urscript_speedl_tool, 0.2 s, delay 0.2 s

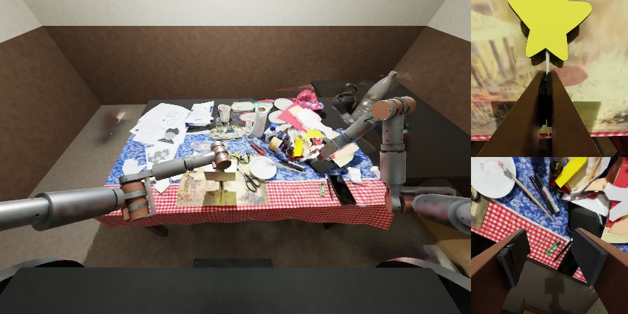R 403 557 445, -11 98 18, 86 0 51, 44. L -65 745 406, 0 100 1, 100 0 -2, 1. Base. Head 0 52. Camera 769, 1 79 61, 100 -1 0

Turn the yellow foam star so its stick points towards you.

speedl(in_tool([0.000, 0.000, 0.000, 0.00, 0.00, 0.00]), a=5) # right
rq_move(98) # right
speedl(in_tool([0.000, 0.000, 0.000, 0.00, -0.01, 0.02]), a=5) # left
rq_move(179) # left
set_base([0.000, 0.000, 0.00])
set_head([0.00, 0.00])
